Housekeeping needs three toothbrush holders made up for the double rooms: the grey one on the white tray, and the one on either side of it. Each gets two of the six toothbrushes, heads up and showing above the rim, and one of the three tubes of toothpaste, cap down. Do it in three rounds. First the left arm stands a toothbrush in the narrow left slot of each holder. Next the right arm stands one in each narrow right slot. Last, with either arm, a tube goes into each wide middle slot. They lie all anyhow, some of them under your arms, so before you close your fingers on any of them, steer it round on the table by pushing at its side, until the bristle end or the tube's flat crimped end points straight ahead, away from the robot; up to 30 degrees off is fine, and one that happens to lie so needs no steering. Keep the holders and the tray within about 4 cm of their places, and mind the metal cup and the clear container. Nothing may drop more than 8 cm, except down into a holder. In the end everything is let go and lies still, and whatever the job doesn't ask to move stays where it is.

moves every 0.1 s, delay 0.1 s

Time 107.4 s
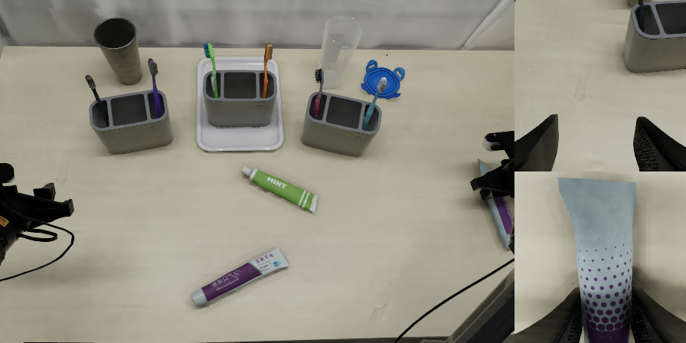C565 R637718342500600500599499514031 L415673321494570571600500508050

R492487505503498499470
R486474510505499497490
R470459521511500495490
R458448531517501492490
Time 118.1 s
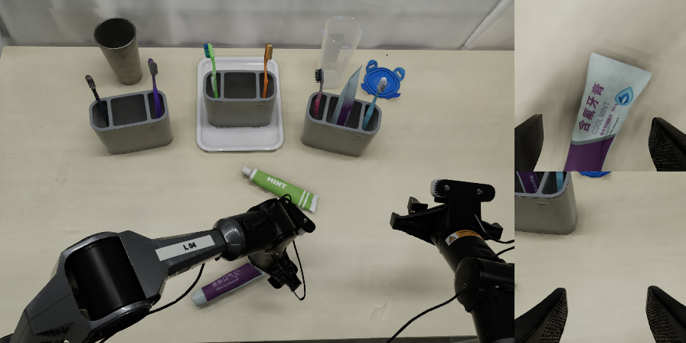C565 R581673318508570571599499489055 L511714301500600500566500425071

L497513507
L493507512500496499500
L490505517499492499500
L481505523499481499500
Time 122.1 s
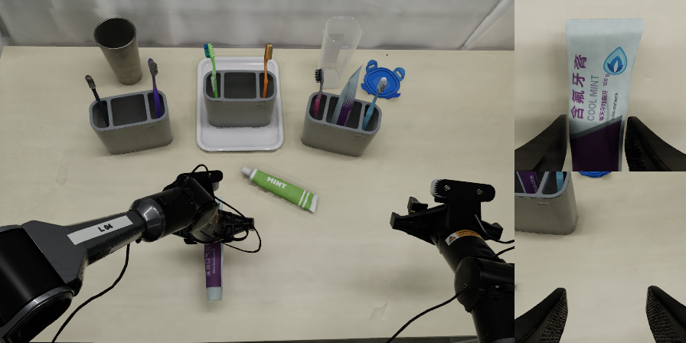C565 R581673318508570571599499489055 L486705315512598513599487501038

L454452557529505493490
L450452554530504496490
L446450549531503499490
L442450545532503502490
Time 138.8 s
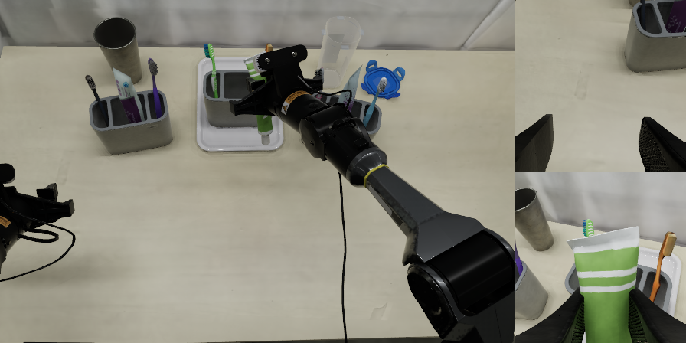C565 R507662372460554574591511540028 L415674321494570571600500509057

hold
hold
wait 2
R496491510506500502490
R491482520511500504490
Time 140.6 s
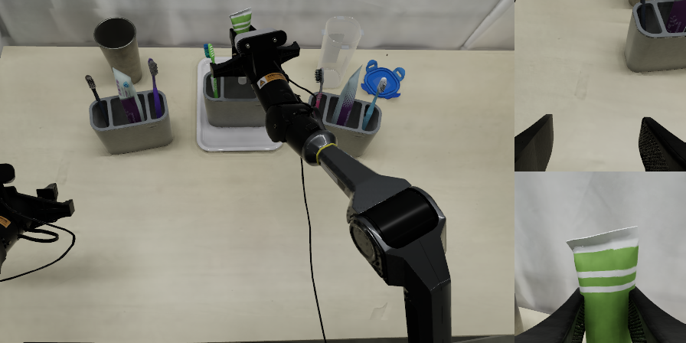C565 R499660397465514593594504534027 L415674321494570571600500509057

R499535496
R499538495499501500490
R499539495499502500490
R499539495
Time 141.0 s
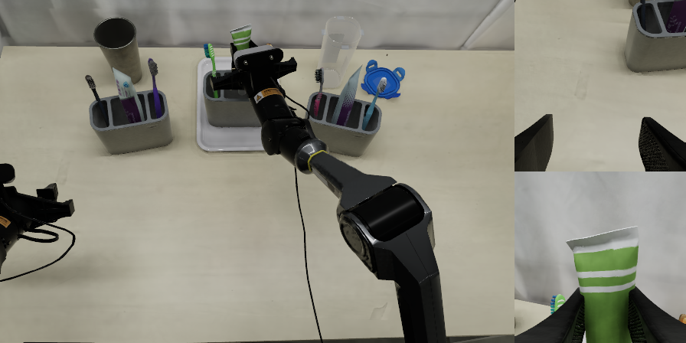C565 R499671397468514594595504532027 L415674321494570571600500509057

R499534494
R500530494500501500490
R499519495
R498509496
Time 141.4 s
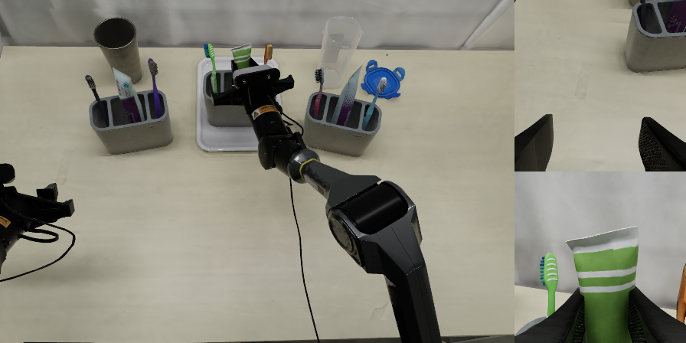C565 R500682396470514594595504530027 L415674321494570571600500509057

R498503496
R499501497
R500502497
R500502497
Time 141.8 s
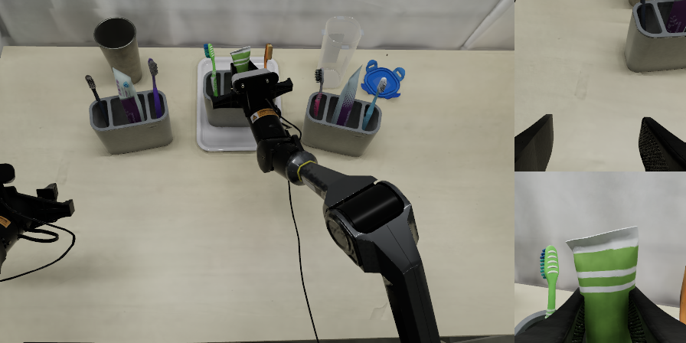C565 R499683396470513595595503530027 L415674321494570571600500509057

R499502497
R499500498
R499498499
R499497499
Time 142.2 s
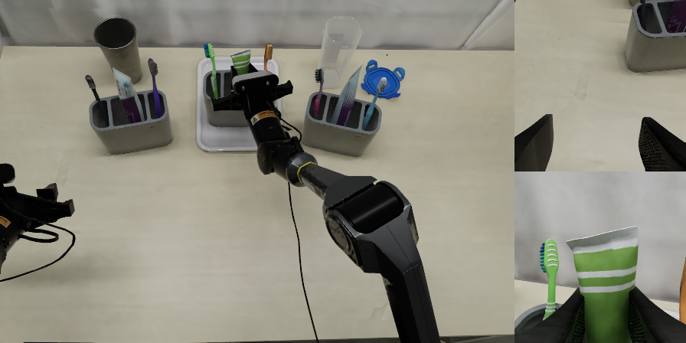C565 R499684395470514594595504530027 L415674321494570571600500509057

R500497500
R500497500
R500497500
R501497500500500500531
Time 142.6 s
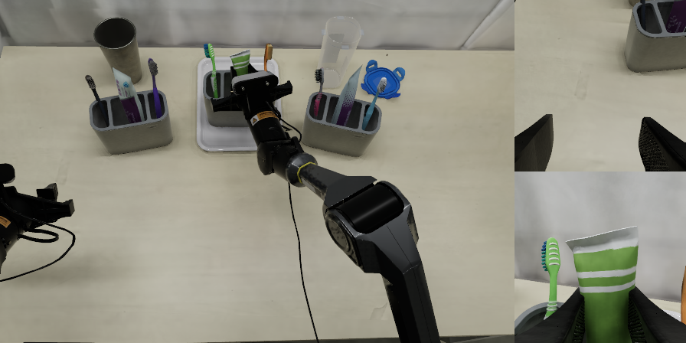C565 R499684395470514594595503530027 L415674321494570571600500509057

R501497499500500500531
R501498499500500500524
R501502499499500500505
R500507499
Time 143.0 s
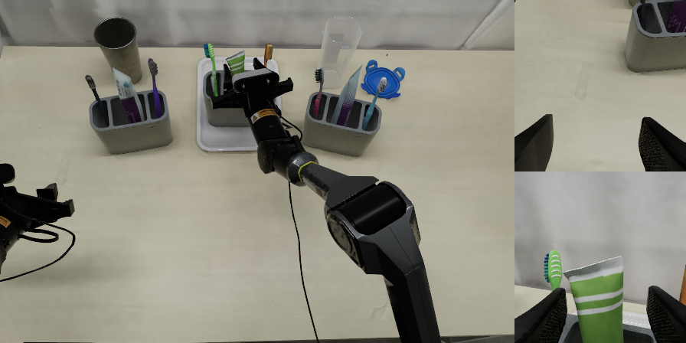C565 R499681395470512595595504530056 L415674321494570571600500509057

R500508499
R500507499
R500506499
R500506500
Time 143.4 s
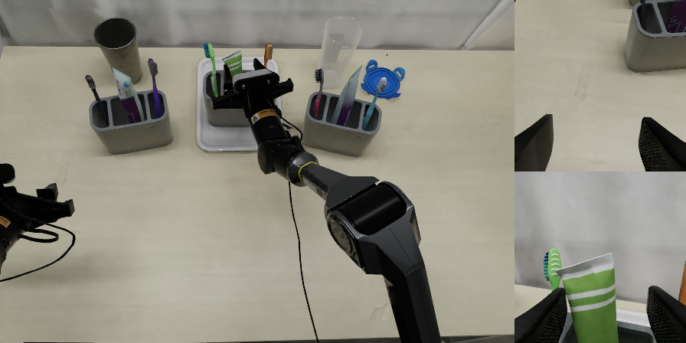C565 R499682395470513594595504530056 L415674321494570571600500509057

R500504500
R500503500
R500503500
hold
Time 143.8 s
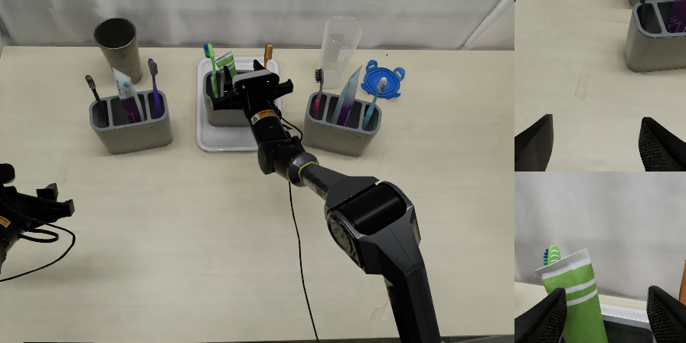C565 R499682395470514594595504530056 L415674321494570571600500509057

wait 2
R506495485499499499500
R513489471497499499500
R531475462493499498500
R545458462491499499500
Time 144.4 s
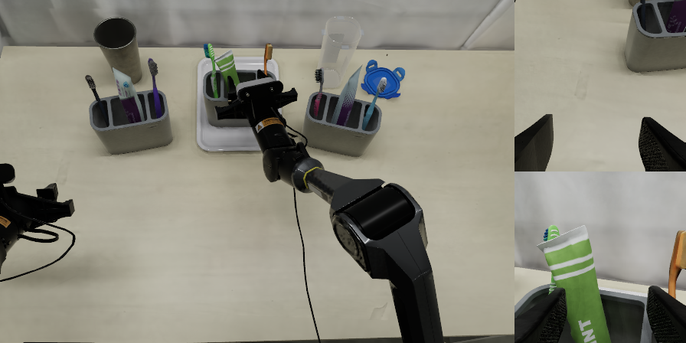C565 R502684389469520593595503531056 L415674321494570571600500509057

R559453465489501498500
R572457469488504497500
R577467467488506496500
R576475464488507496500
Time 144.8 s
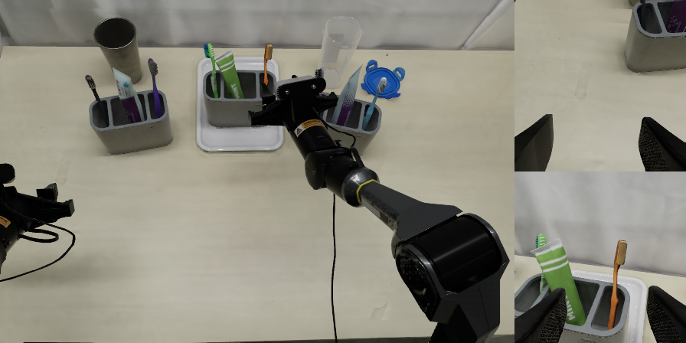C565 R520670376471532590596505529056 L415674321494570571600500509057

R574482458488508496500
R572486455489509496500
R570491449490510496500
R567495446490511496500
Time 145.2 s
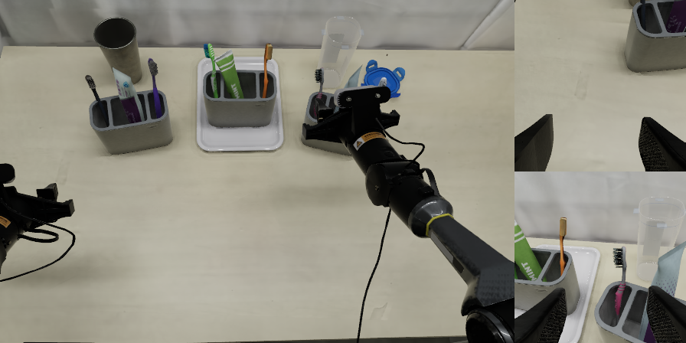C565 R544664361481545587598505519056 L415674321494570571600500509057

R564501441489512496500
R560506438489512496500
R555513436489512496500
R551517435488513496500
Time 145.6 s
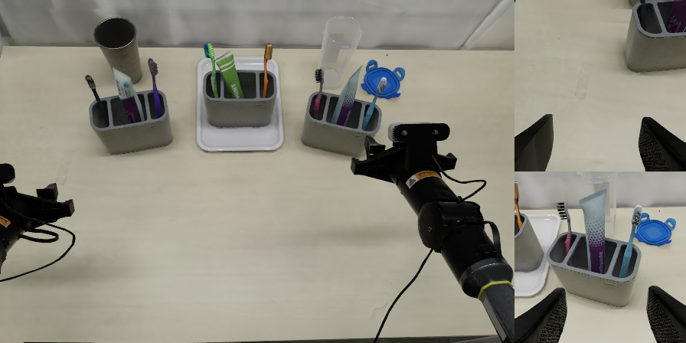C565 R564664341493557582600503506056 L415674321494570571600500509057

R542519442489512497500
R535519449490511498500
R525515466491509499500
R519511479493507499500
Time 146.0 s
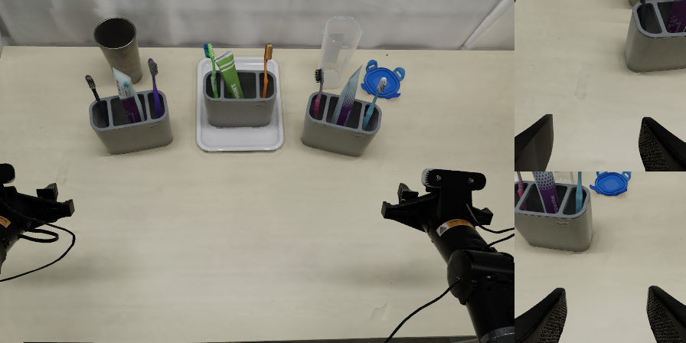C565 R577671321505567574600501492056 L415674321494570571600500509057

R510505491496504499500
R506501496
R503499499
R502498499
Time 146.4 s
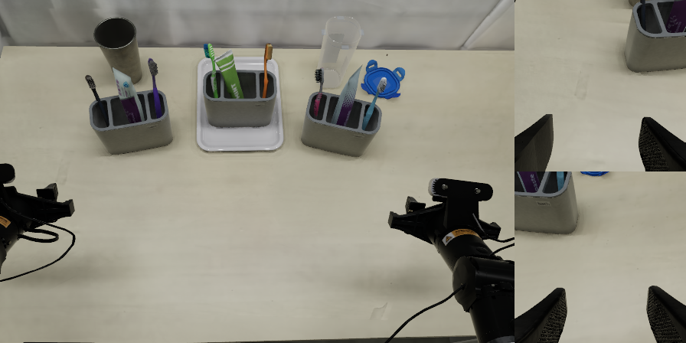C565 R580673318508571570599500489056 L415674321494570571600500509057

R502498499
R502498500
R502498500
hold
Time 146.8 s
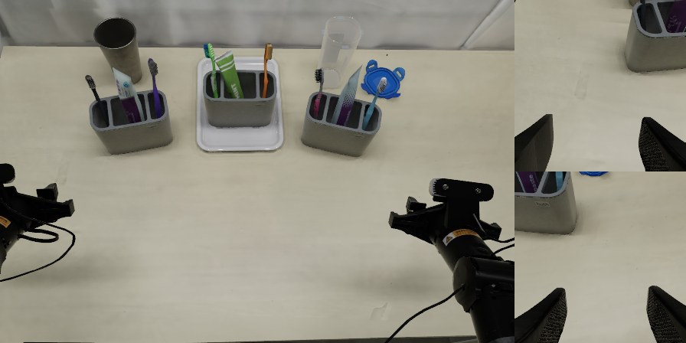C565 R580673318509571570599499488056 L415674321494570571600500509057

hold
hold
hold
hold
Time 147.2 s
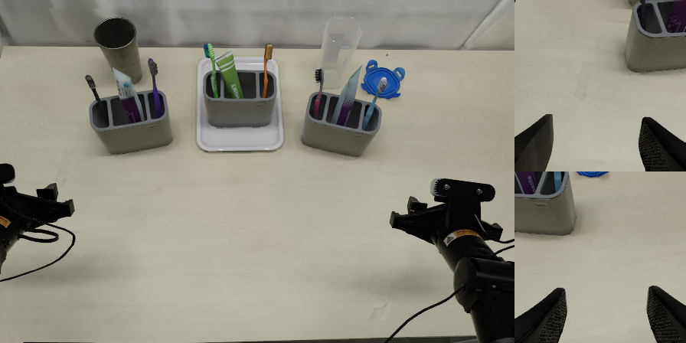C565 R581673318509570570599499488056 L415674321494570571600500509057

hold
hold
hold
hold
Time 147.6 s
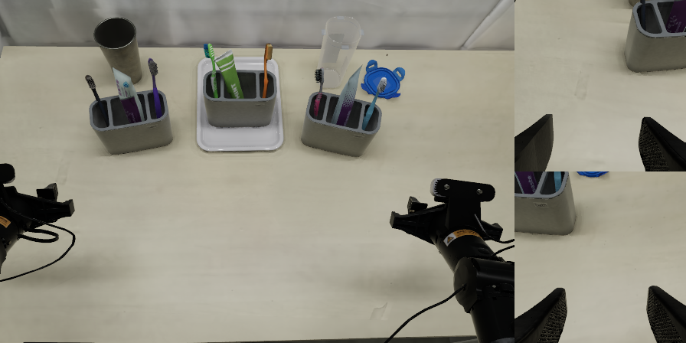C565 R581673318509570570599499488056 L415674321494570571600500509057

hold
hold
hold
hold
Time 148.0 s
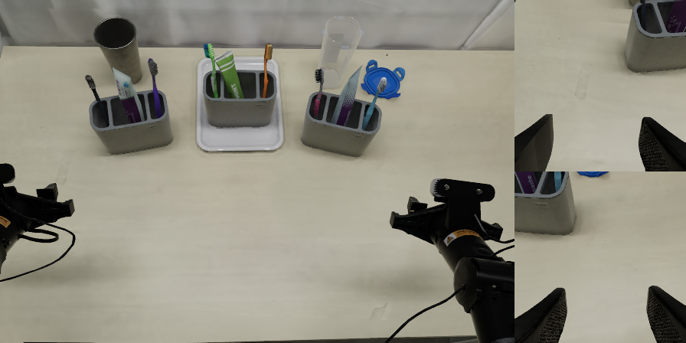C565 R581673318509570570599499488056 L415674321494570571600500509057

hold
hold
hold
hold
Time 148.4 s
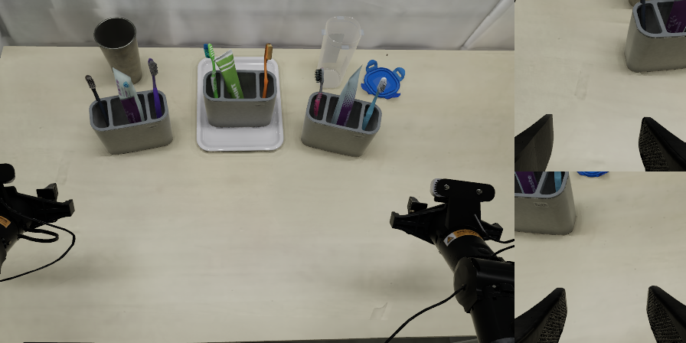C565 R581673318509570570599499488056 L415674321494570571600500509057

done
